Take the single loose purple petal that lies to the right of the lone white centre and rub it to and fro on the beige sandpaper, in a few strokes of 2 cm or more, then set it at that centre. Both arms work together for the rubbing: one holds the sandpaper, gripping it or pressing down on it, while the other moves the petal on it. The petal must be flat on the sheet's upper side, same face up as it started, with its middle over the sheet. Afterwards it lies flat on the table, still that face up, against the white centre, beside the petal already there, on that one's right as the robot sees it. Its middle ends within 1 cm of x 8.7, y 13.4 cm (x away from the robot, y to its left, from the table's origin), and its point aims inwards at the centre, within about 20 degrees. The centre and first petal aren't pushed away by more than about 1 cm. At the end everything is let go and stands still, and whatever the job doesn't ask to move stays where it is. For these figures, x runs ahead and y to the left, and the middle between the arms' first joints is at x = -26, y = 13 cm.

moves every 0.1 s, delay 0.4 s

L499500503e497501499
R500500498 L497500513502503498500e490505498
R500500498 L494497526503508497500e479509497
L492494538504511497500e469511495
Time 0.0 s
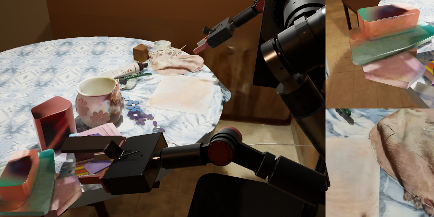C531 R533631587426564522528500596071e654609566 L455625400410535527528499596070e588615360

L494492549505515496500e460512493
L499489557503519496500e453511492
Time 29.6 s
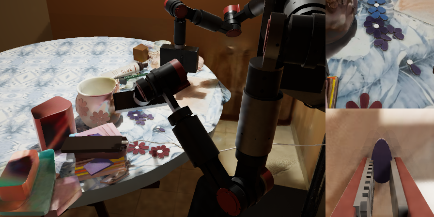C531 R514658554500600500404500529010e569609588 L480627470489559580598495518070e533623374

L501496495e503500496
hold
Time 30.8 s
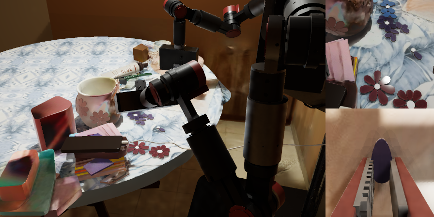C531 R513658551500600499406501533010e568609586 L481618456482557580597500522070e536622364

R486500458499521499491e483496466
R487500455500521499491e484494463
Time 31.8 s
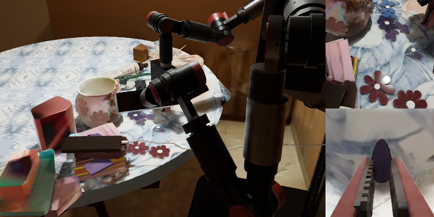C531 R501659511501600496454504589010e553604554 L481618456482557580597500522070e536622364

R501498482501508500491e499494485
R501498489500504501491e500497491
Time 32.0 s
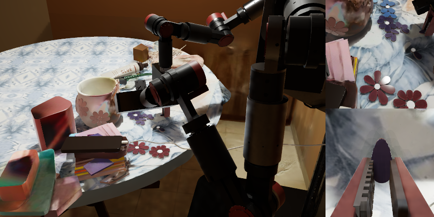C531 R500658502501600498466502594010e552602547 L481618456482557580597500522070e536622364

R500499496e500499497
hold
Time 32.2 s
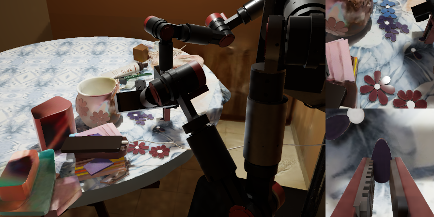C531 R500658496501600499475501597010e551601542 L481618456482557580597500522070e536622364

hold
hold
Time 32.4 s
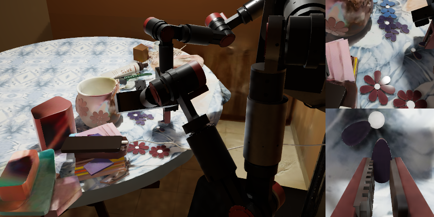C531 R501657493501600499480501598010e551599539 L481618456482557580597500522070e536622364

hold
R501503500
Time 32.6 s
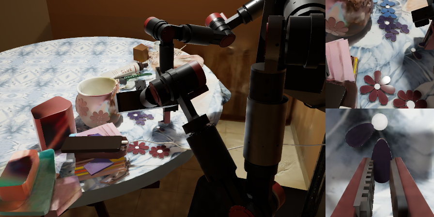C531 R500657493500600499480501598010e551599539 L481618456482557580597500522070e536622364

R501505500
R500505500
R500504499
R501504499
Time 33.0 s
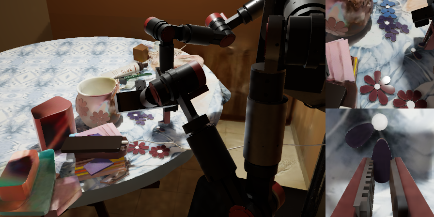C531 R500657493500600499480501598010e551599539 L481618456482557580597500522070e536622364

R501504500
R500504500
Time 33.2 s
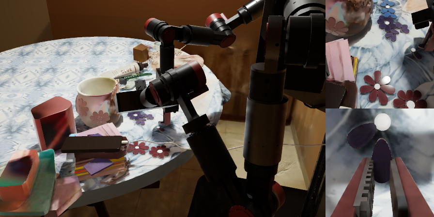C531 R500658492500600499480501598010e551600539 L481618456482557580597500522070e536622364

R500503500
R500503499
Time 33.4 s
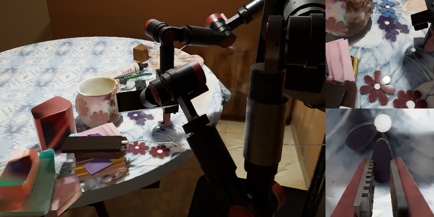C531 R501659492500600499480501598010e552600539 L481618456482557580597500522070e536622364

R500502500
R500502500
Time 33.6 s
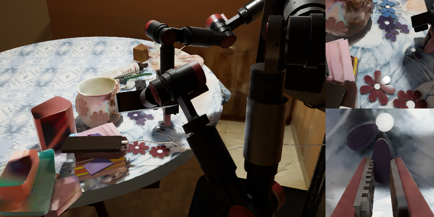C531 R501659492500600499480501598010e552600539 L481618456482557580597500522070e536622364

R500503500
R500503500
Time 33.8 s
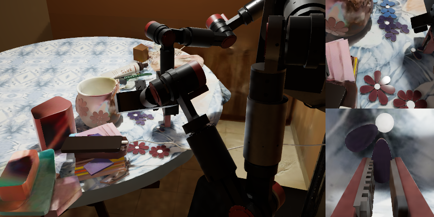C531 R501660492500600499481501598010e552600539 L481618456482557580597500522070e536622364

R500503500e503501495
R500503500e503501495
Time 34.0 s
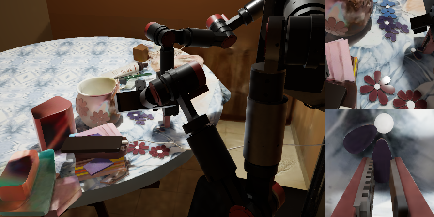C531 R501661492500600499481501598010e552601539 L481618456482557580597500522070e536622364

R501503499
R500503500
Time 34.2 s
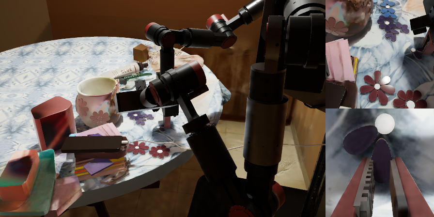C531 R501661492500600499481501598010e552601538 L481618456482557580597500522070e536622364

hold
hold
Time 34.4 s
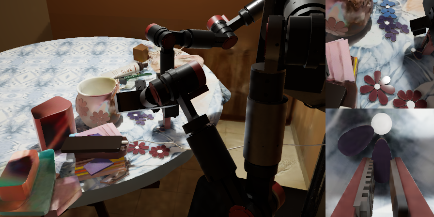C531 R501662493500600500480500598010e553601538 L481618456482557580597500522070e536622364

hold
hold
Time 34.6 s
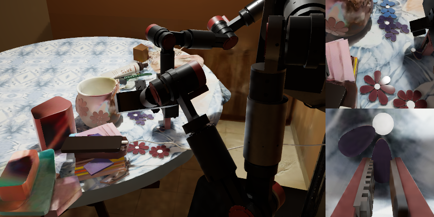C531 R501662492500600499481501598010e553601538 L481618456482557580597500522070e536622364

R500500500500500500514
R500501500500500500510
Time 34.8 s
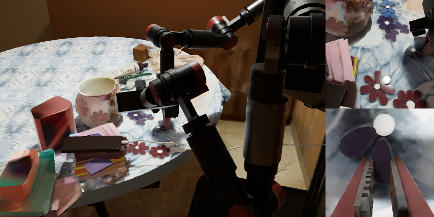C531 R501662492500600499481501598010e553601537 L481618456482557580597500522070e536622364

R500501500500499500505
hold
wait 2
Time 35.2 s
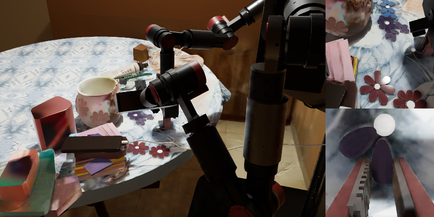C531 R501663492500600499481501598017e553601537 L481618456482557580597500522070e536622364

R500495500
R500490500
